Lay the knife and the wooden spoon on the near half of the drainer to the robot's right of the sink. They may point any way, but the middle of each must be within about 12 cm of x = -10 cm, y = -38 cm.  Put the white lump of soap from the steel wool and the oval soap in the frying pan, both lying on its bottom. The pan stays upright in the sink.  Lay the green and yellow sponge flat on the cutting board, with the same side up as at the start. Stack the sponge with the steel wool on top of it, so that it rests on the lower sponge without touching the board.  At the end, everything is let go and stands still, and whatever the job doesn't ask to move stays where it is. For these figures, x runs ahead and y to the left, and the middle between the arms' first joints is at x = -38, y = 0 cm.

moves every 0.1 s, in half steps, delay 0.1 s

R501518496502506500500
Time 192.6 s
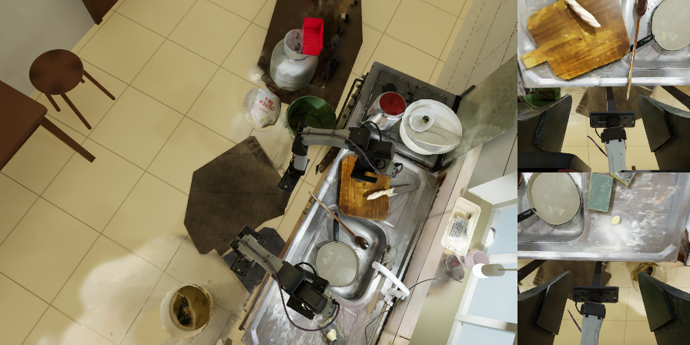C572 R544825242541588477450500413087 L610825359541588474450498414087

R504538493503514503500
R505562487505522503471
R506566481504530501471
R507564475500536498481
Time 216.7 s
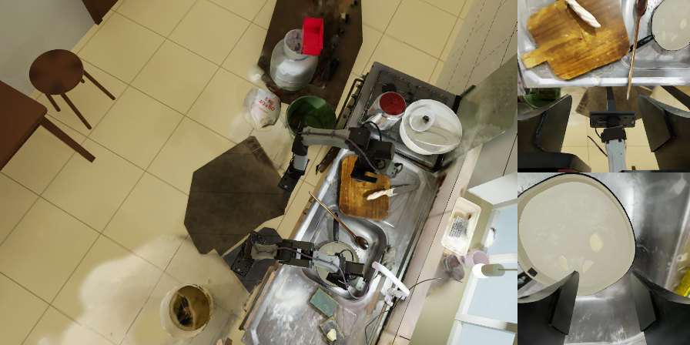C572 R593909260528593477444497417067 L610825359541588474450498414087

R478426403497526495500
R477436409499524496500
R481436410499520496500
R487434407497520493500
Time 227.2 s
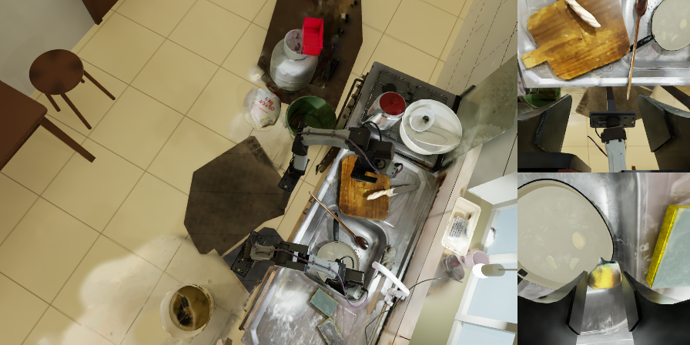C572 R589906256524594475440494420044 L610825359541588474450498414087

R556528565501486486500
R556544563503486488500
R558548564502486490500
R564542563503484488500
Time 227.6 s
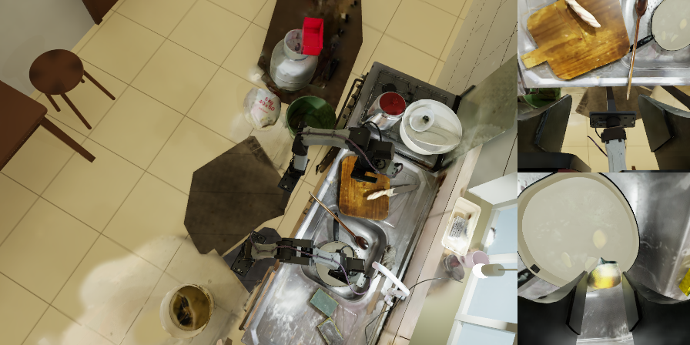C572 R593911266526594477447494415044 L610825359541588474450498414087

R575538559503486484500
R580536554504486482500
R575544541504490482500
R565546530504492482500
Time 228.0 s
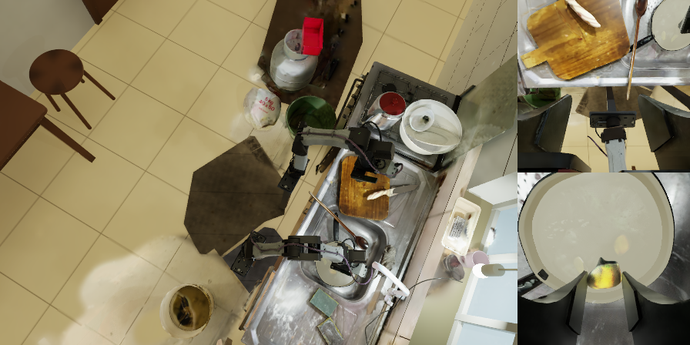C572 R599921274527594479454493411044 L610825359541588474450498414087

R555538520503494484500
R552530513503496484500
R553520511504496482500
R551516511504496482500
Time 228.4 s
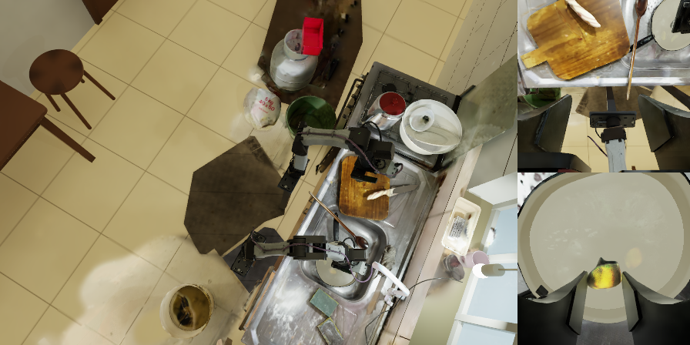C572 R601929276527594480456493411044 L610825359541588474450498414087

R545514510503496484500
R543512509503496484500
R541510509503496484500
R541508511503496484500
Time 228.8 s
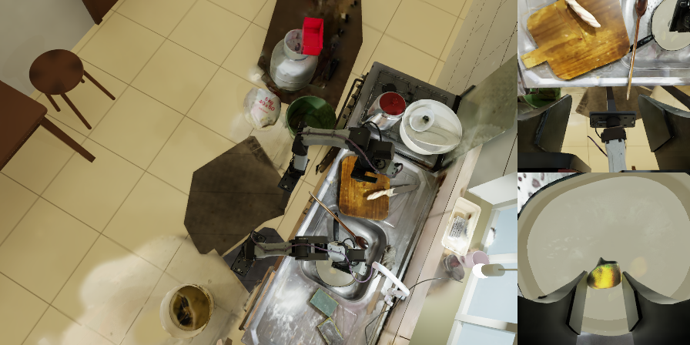C572 R602933276528594480456494411044 L610825359541588474450498414087

R537510510505496487500
R535510510505496487500
R535504510505496487500
R537498510505496487500
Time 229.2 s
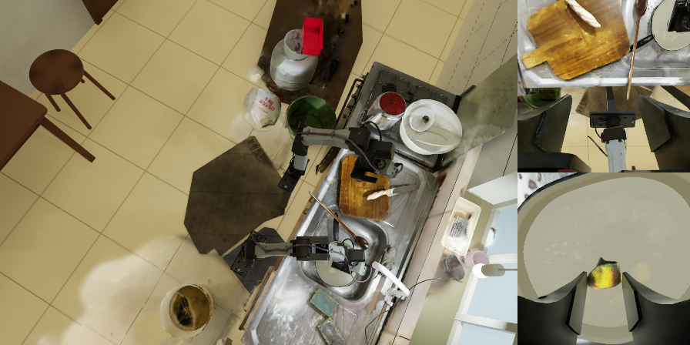C572 R603935276528594480455494411044 L610825359541588474450498414087

R535494510505496487500
R535494510504496489500
R535494510504496489500
R533494509504496489500
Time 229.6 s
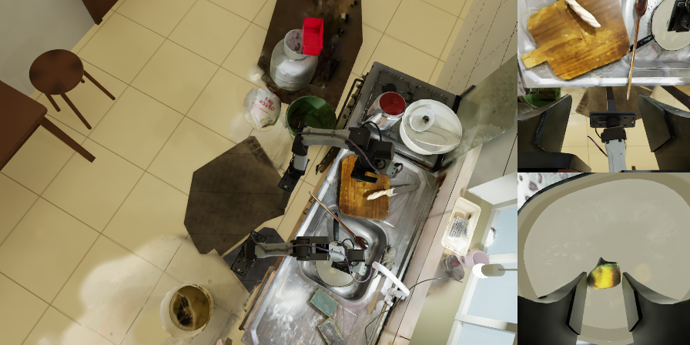C572 R604936276529593480455494411044 L610825359541588474450498414087

R527496510504496491500
R516498510504496493500
R510498508
R505500505
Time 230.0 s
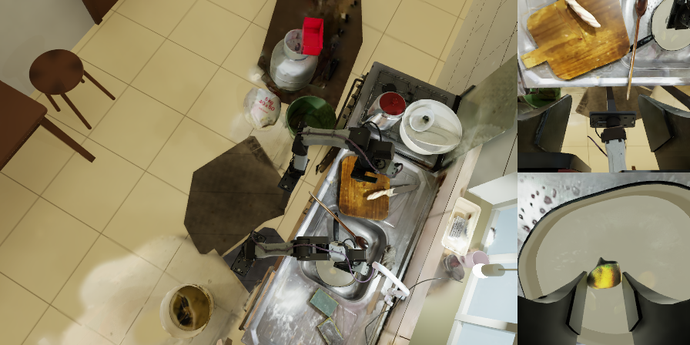C572 R607935276533592481456497410044 L610825359541588474450498414087

R501500504
hold
hold
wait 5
R498500500500500502517
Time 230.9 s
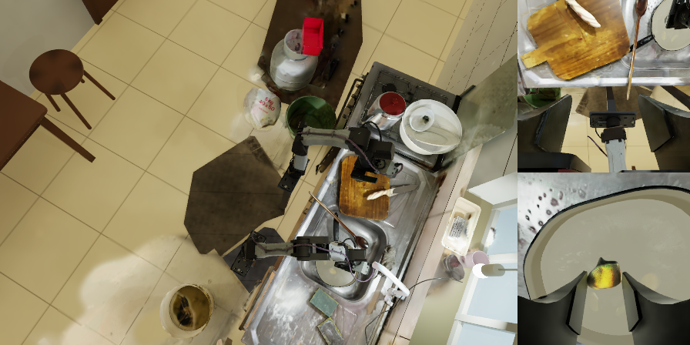C572 R608935277534592482457498410044 L610825359541588474450498414087

R498502500500500502517
R498500500500500500513
hold
hold
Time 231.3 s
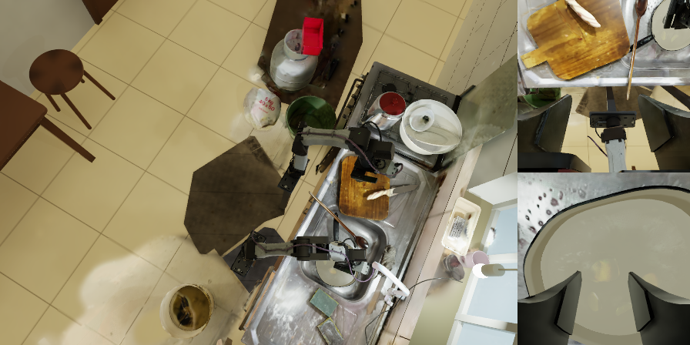C572 R608935277534592482457498410060 L610825359541588474450498414087

hold
R498482500
R498462500500502502500
R497422505503506503500
R500384510507510504500
R509344516512516503500
R515360514511514498500
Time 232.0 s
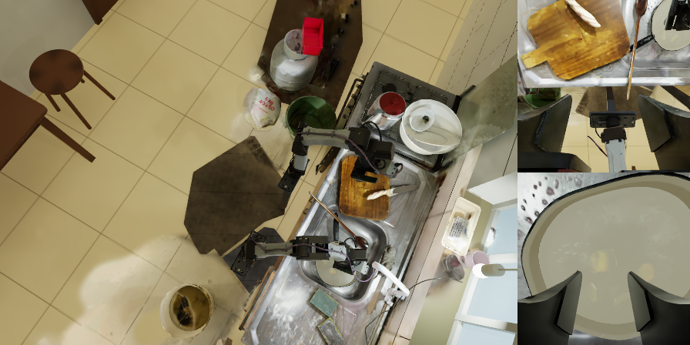C572 R606930277530594483456497410060 L610825359541588474450498414087

R508358520512518501500
R490384539516520510494
R482394557519522514494
R486412575518522512488
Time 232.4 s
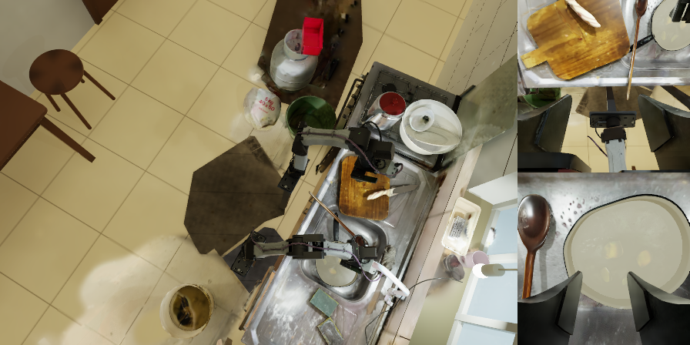C572 R611914280530594485450502413057 L610825359541588474450498414087

R484432583518522510488
R482458582516522512488
R485476581514522511490
R489490578514522511494
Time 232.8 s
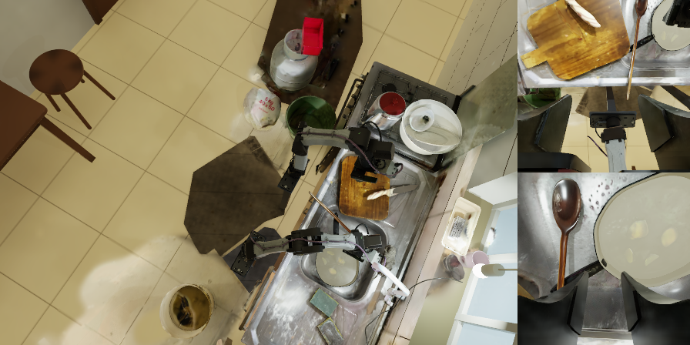C572 R612906293527596490445507417041 L610825359541588474450498414087

R488506575512522513500
R481514549509518514500
R481514543509516514500
R484508535508516512500
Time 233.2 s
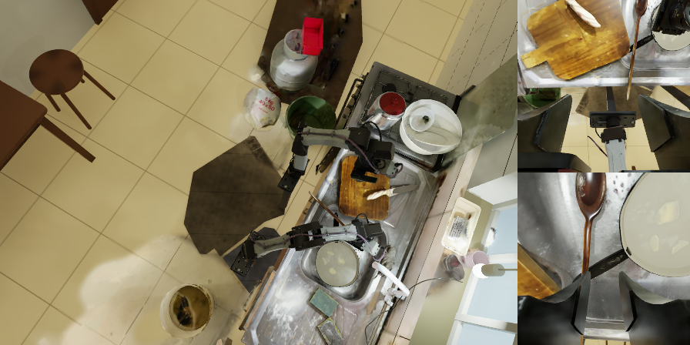C572 R613906305525597493441510420037 L610825359541588474450498414087

R490504535506516510500
R489504534506514510500
R485504530506512511500
R485504521504512511500
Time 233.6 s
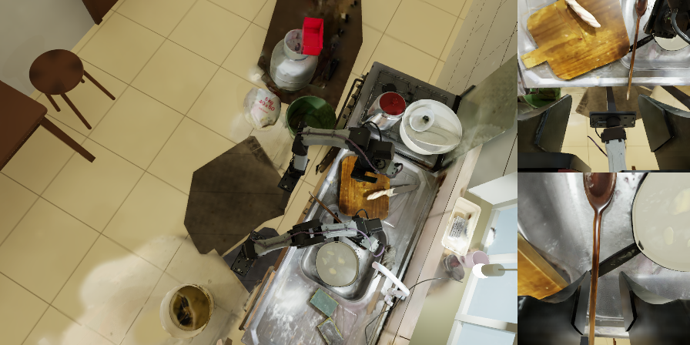C572 R613907311524597495437511423037 L610825359541588474450498414087

R486504517504510511500
R484504515504510511500
R486504517504508509500
R486504517504508509500
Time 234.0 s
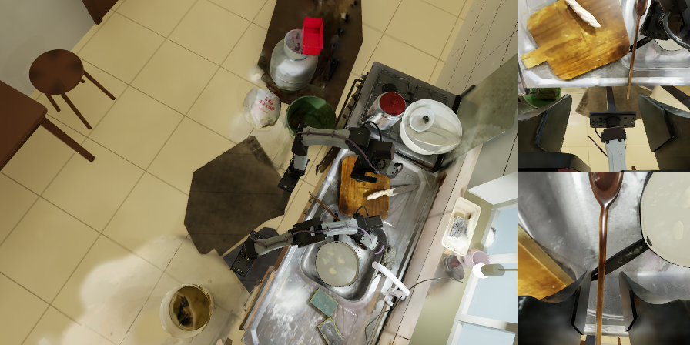C572 R614907314523597496435512425037 L610825359541588474450498414087

R485502513502508509500
R486500507502508509500
R485500501500506508500
R486500499500506508500
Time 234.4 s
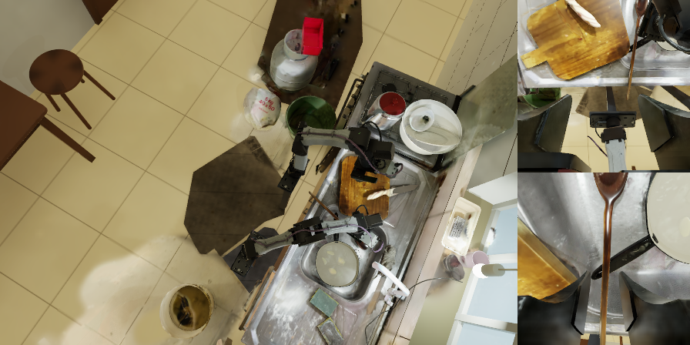C572 R614908316522597497435512425037 L610825359541588474450498414087

R484502499500506508500
R484502499500506508500
R486502497500504508500
R490502498501504506500
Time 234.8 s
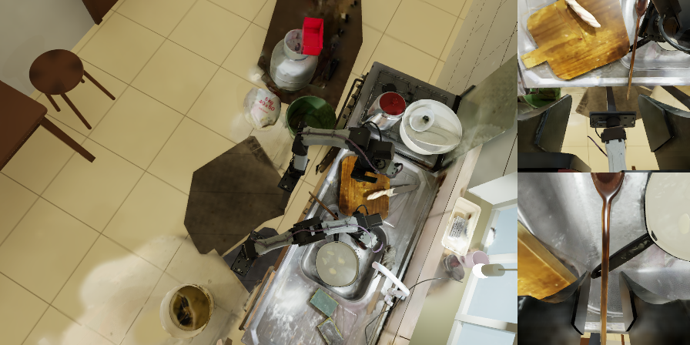C572 R613908316520598496433511426037 L610825359541588474450498414087

R494500499
hold
hold
hold
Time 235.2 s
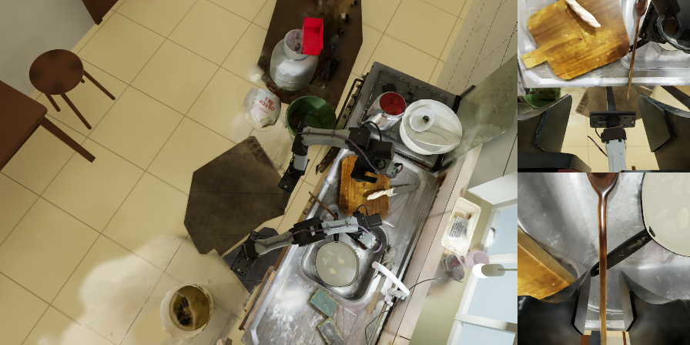C572 R612908316518598496432510427037 L610825359541588474450498414087

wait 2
R504520501505502495500
R505540503508504490500
R505560505510504490500
R512556509509504488500
R530538513510504482500
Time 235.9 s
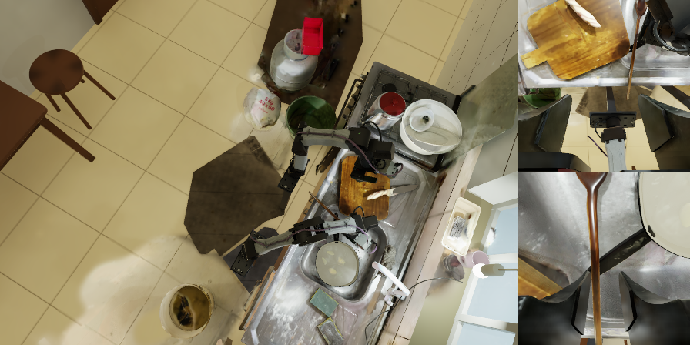C572 R608915316515599498431509428037 L610825359541588474450498414087

R528532510508504483500
R519536506504502489500
R513538505504502493500
R509538504
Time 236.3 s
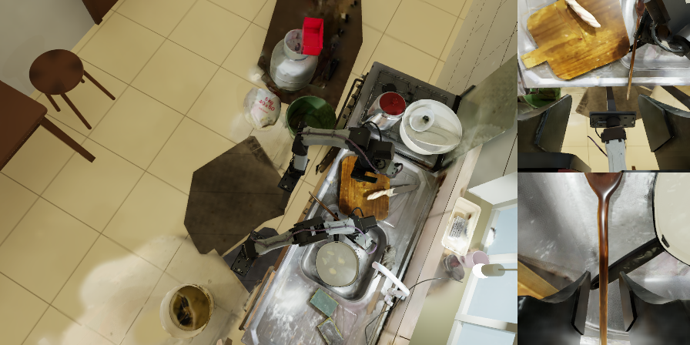C572 R612918318521598501431516429037 L610825359541588474450498414087

R506538501
R504530501
R504530501
R502530500
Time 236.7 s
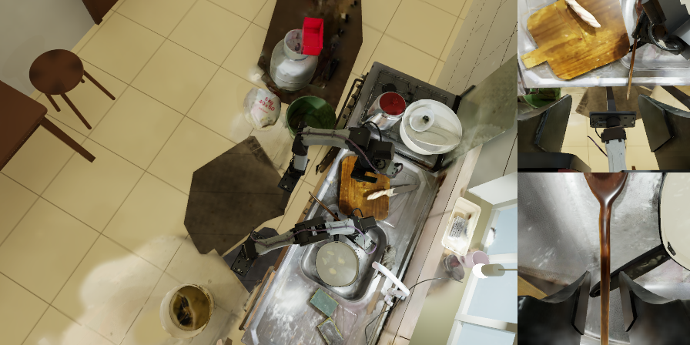C572 R613921318522598501431517430037 L610825359541588474450498414087

R504532501
R502530500
R502524500
R502516498
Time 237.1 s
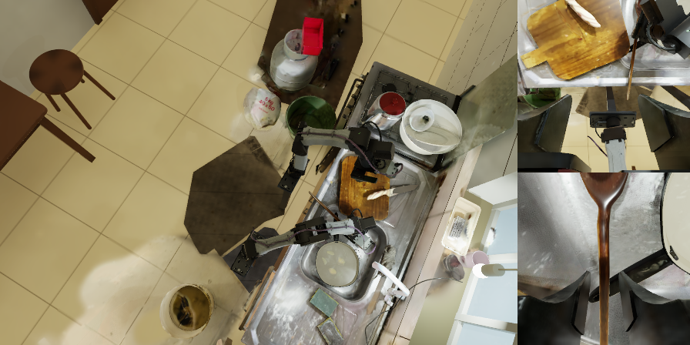C572 R613924318522598501430516430037 L610825359541588474450498414087

R502514498
R502514498
R502514498
R500512498
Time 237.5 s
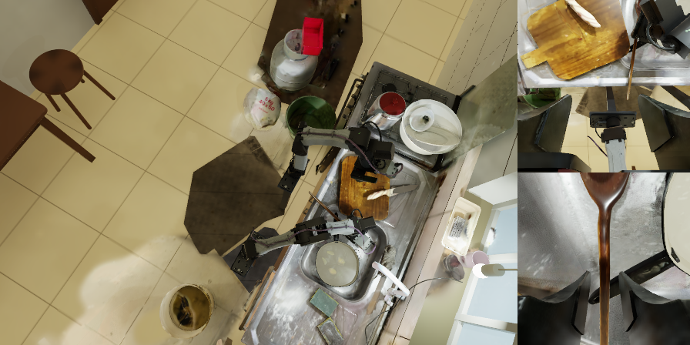C572 R613925318522597501430517430037 L610825359541588474450498414087

R500508500
R500504500
R500502500500500500463
R500502500500500500463
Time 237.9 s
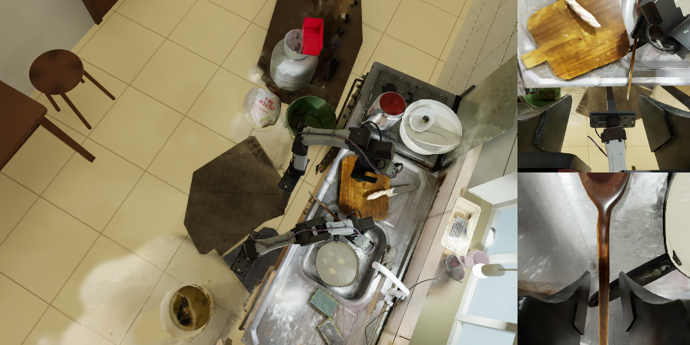C572 R613926318523597502431518430028 L610825359541588474450498414087

R498502500500500502481
R498502500500500502487
R498502500500500502487
R498502500500500502487
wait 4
R500490500
R502480500
R500458498493500492490
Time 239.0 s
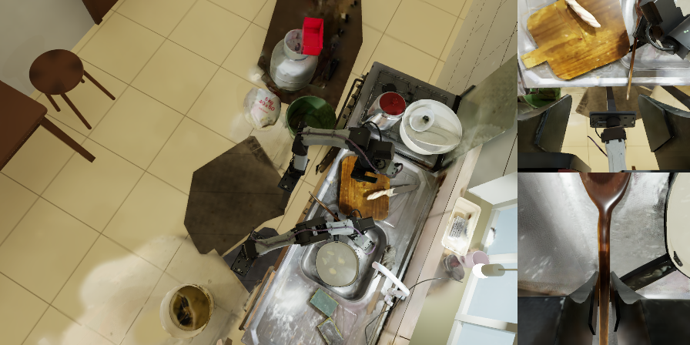C572 R613926318524597502431518430014 L610825359541588474450498414087

R502434498489500485490
R498398489479502475490
R498360483469504463490
R500334469465510454490
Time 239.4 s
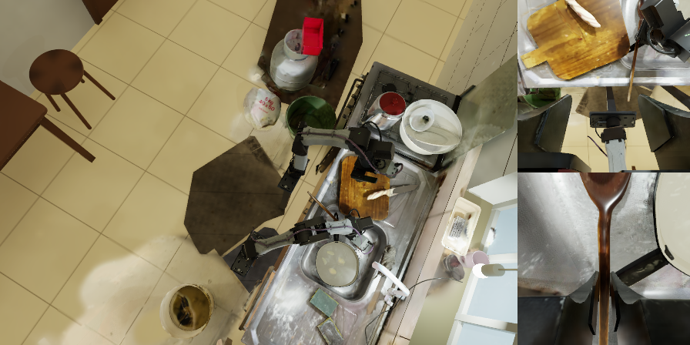C572 R609924317522597497430514430014 L610825359541588474450498414087

R523350476475510454490
R525356460476514452490
R511390441480520461490
R483408425480524469490
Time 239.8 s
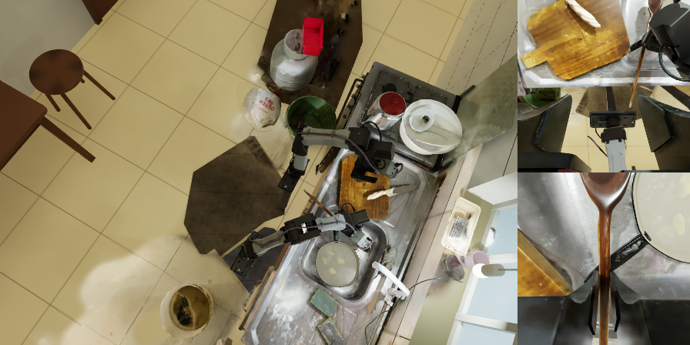C572 R607909314535592485430515430014 L610825359541588474450498414087

R483416419485528472490
R486418415489528473490
R488424405491532474490
R484428402491532476490
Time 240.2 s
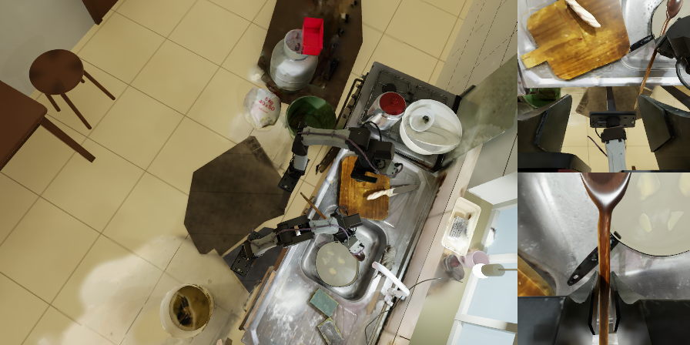C572 R599905305535591476424512436014 L610825359541588474450498414087

R479432406491532476490
R479434409491530476490
R477434409491530476490
R477436409489530475490
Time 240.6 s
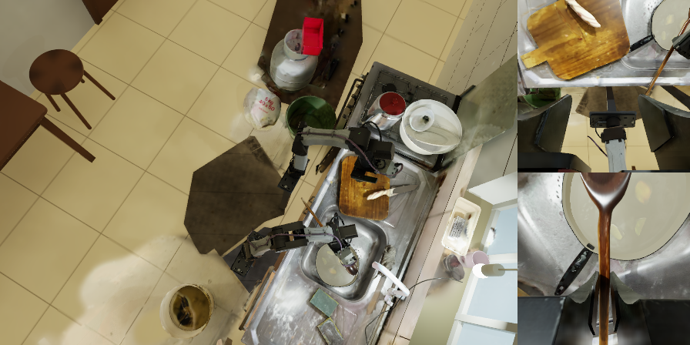C572 R591904292531590469416512447014 L610825359541588474450498414087

R477436409489530477490
R475440409489528477490
R473442406488528479490
R469444405488528479490
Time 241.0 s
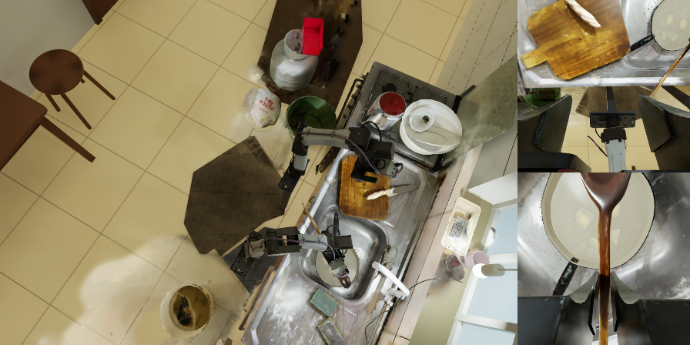C572 R584901280528589464410512459014 L610825359541588474450498414087

R469446405488528481490
R467448407486528481490
R467450407486528481490
R465452407486528481490
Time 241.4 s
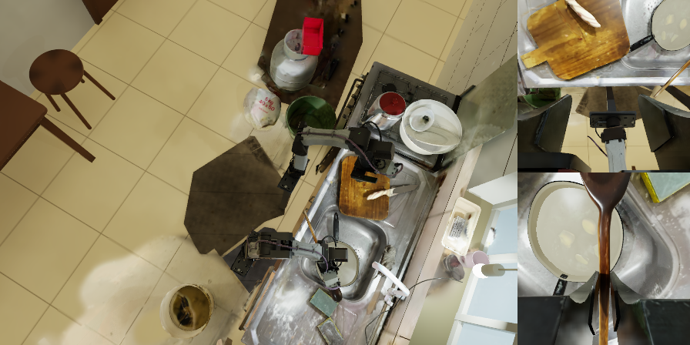C572 R576900267524588459405512472014 L610825359541588474450498414087

R465452407483528482490
R465454407483528482490
R463456406483526484490
R461458406483526484490
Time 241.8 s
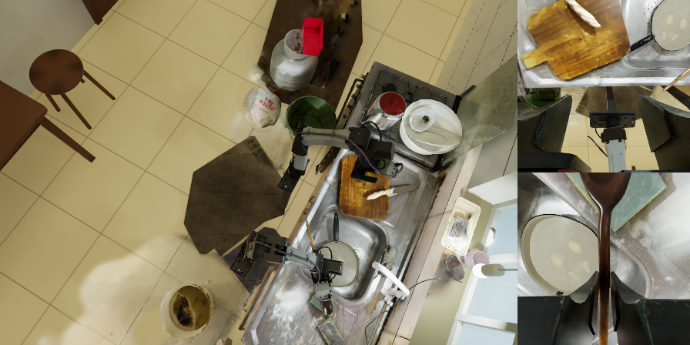C572 R569900255518588455402513486014 L610825359541588474450498414087

R461460406483526486490
R459460407481524486490
R459462407480522488490
R457464405480522488490
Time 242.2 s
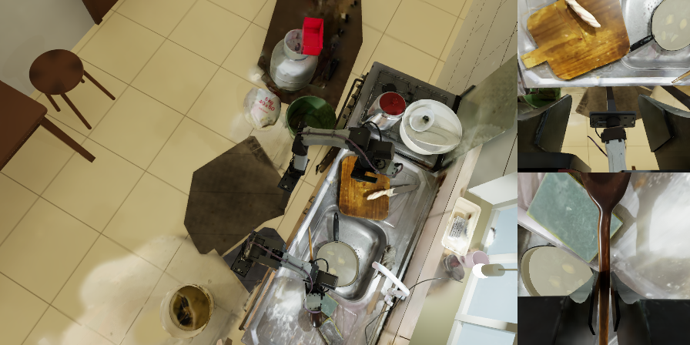C572 R561900243512587452401514501014 L610825359541588474450498414087

R459464405480522490490
R459464405480520490490
R459466407479520491490
R454472408479520491490
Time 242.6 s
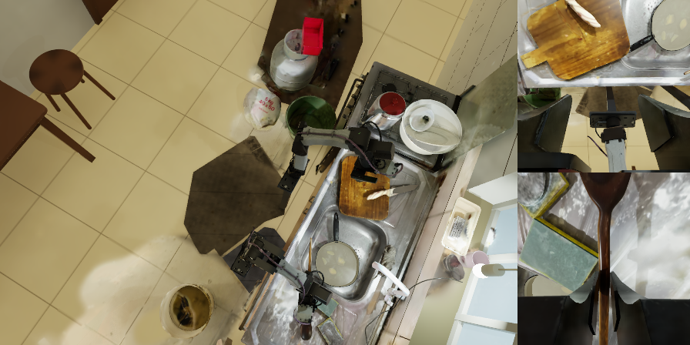C572 R553900231506586449402515514014 L610825359541588474450498414087

R457484413481518494490
R461494424483514494490
R472498439484508497490
R481508455486502497490
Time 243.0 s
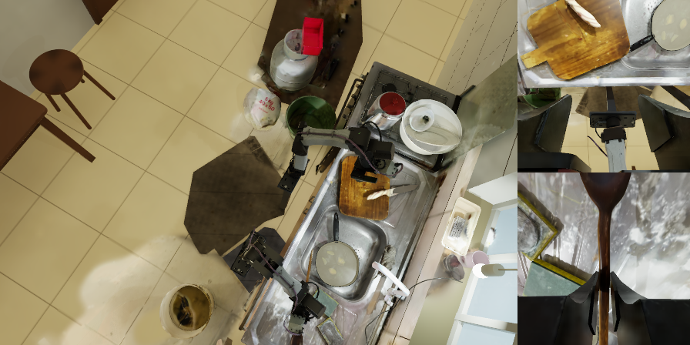C572 R546901219502584446405518525014 L610825359541588474450498414087

R491508465486498497490
R494508470487498495490
R496504471487498495490
R498498471487498493490
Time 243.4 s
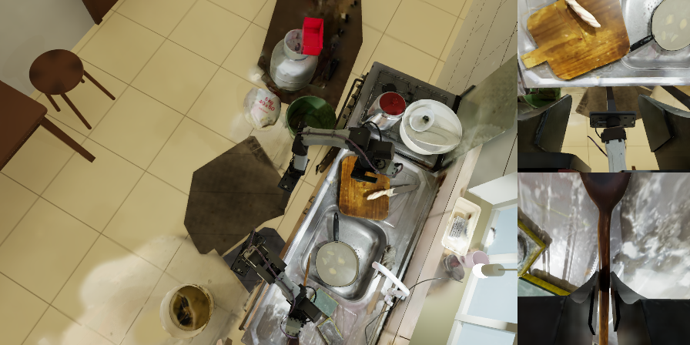C572 R543906216500584446405517526014 L610825359541588474450498414087

R500492473487498495490
R501490478489498496490
R500494482489498496490
R499498484489498496490
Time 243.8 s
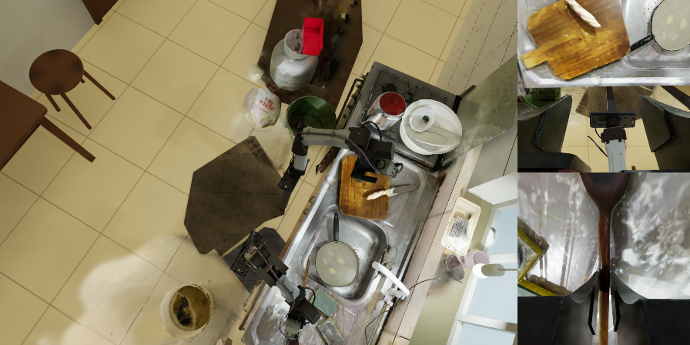C572 R543908215501584445405518525014 L610825359541588474450498414087

R498498483489498496490
R497496485490498498490
R495492487492498498490
R494490490492498498490
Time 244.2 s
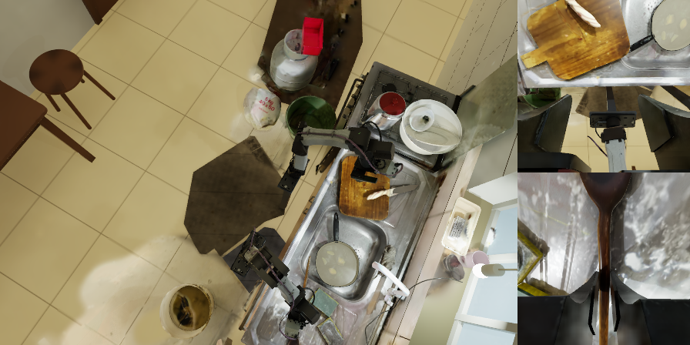C572 R544909214502583444405519525014 L610825359541588474450498414087

R494488490492500498490
R494490490492500498490
R494488490492500498490
R493490492494500499490
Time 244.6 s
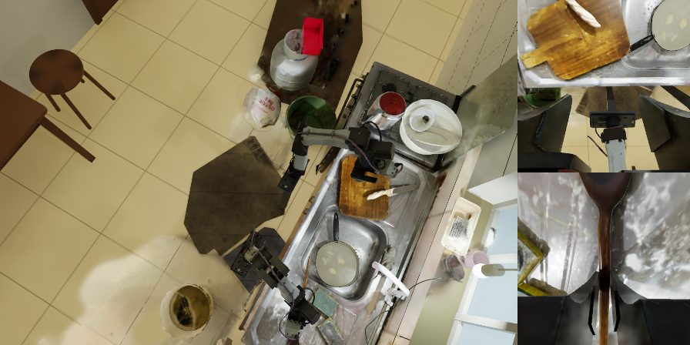C572 R544909214503582443405520524014 L610825359541588474450498414087

R493490494
R493490494
R493490496
R493490496
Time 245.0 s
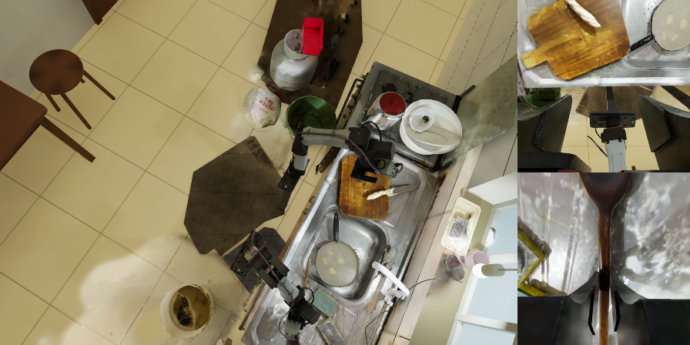C572 R544909213503582442405521524014 L610825359541588474450498414087

R496490499
R498492498
R500492498
R502492498
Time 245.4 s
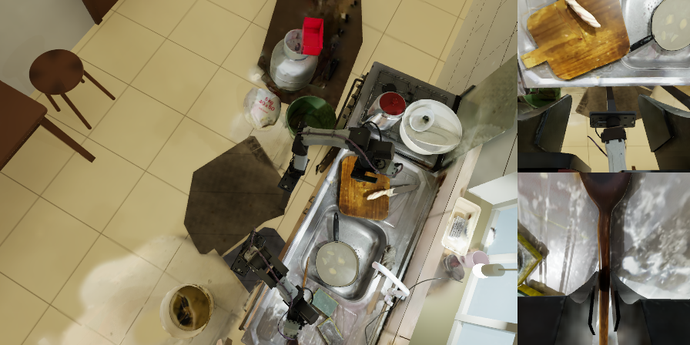C572 R543909213503582442405520524014 L610825359541588474450498414087

R502492498
R502494498
R502496498
hold
R502496498
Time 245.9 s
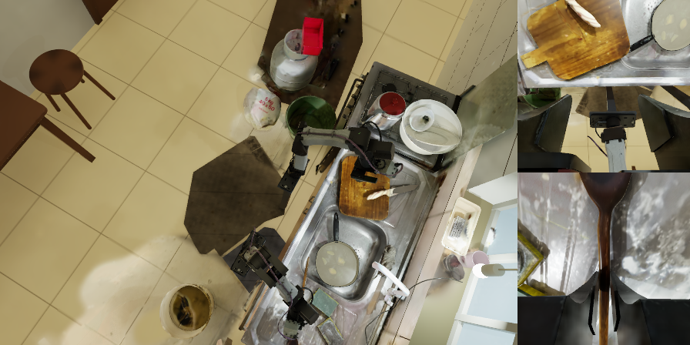C572 R542908213503581442405520524014 L610825359541588474450498414087

R504496499
R505496497
R505498497
R503498497
R503498497
R505498497
R505498497498500500520 L511518498500492502500
R503498497498500500520 L523534497500486502500
R503474497498500500517 L538556496501476504469
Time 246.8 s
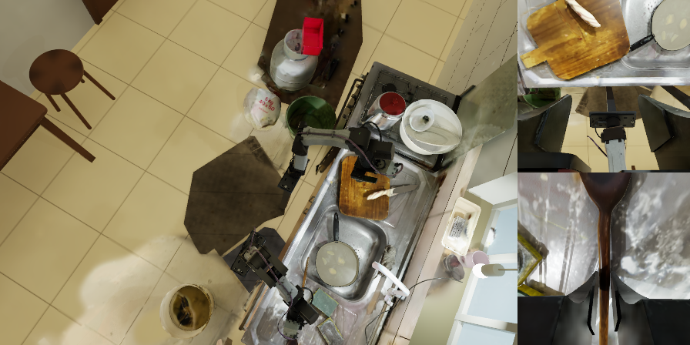C572 R542908213502581442405520524024 L610826359540588475450497413087

R505452497 L550564494500470502469
R511426496498488500540 L558562496500466500481
R515414497497478503540 L560562495500466498500
R513428505499474506539 L557552494501470496500
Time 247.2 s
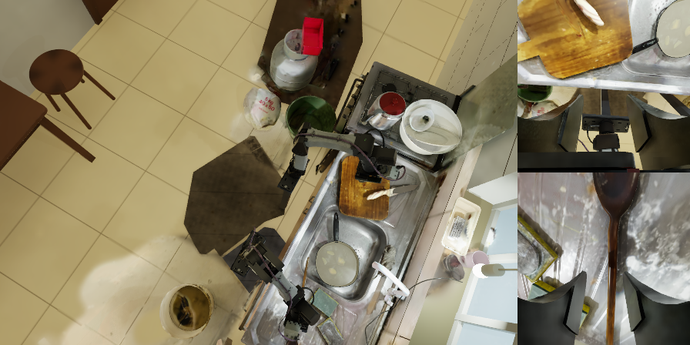C572 R544900211504579439405522522060 L615836359538590480461496408056

R518440512502462511515 L556558496500470498500
R521448515503452513509 L560562495500466498500
R530444515503444515500 L564574495500464500500
R536438514499440512500 L567580494502462502500
